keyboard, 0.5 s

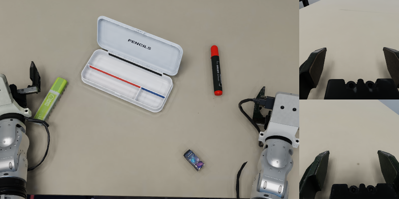R 287 638 288, 28 18 94, 95 -16 -25, 73. L -301 630 343, -20 8 98, 98 -2 20, 83. Camera 670, 0 92 40, 100 0 0

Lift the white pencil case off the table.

R> a58 r10 s11 k5 q13 j3 x14
